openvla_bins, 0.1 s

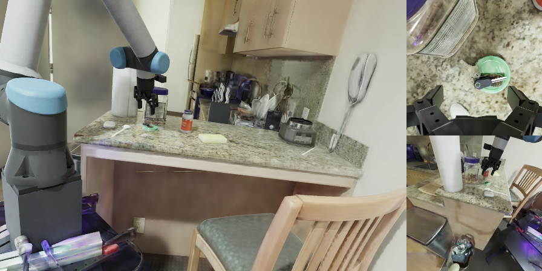R -260 -114 1130, -11 87 48, 75 39 -54, 82. Camera 346, 15 -95 -29

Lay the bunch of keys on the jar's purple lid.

128 131 130 128 125 127 138
